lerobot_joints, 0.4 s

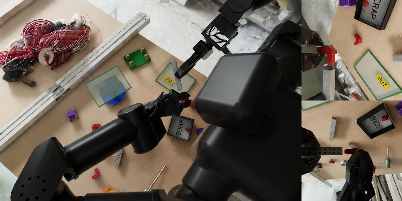R joints -5 -110 37 -137 35 -25 -10, 243 -146 216, 18 81 -56, 13 54 83, 18. L joints -103 39 -115 -147 -130 -28 15, 157 -83 205, -25 -66 -71, 77 -58 26, 12. Camera 137 185 964, 17 -22 -96, -79 -62 0
{"right_j1.pos": -5.3, "right_j2.pos": -110.1, "right_j3.pos": 36.7, "right_j4.pos": -137.2, "right_j5.pos": 35.3, "right_j6.pos": -24.7, "right_j7.pos": -10.1, "right_grip.pos": 17, "left_j1.pos": -103.5, "left_j2.pos": 38.6, "left_j3.pos": -115.0, "left_j4.pos": -146.8, "left_j5.pos": -130.2, "left_j6.pos": -27.5, "left_j7.pos": 14.6, "left_grip.pos": 12}

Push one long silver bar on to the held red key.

{"right_j1.pos": -5.5, "right_j2.pos": -110.2, "right_j3.pos": 36.8, "right_j4.pos": -137.5, "right_j5.pos": 35.6, "right_j6.pos": -24.3, "right_j7.pos": -10.3, "right_grip.pos": 0, "left_j1.pos": -103.4, "left_j2.pos": 38.6, "left_j3.pos": -114.9, "left_j4.pos": -146.2, "left_j5.pos": -130.9, "left_j6.pos": -26.6, "left_j7.pos": 15.4, "left_grip.pos": 0}
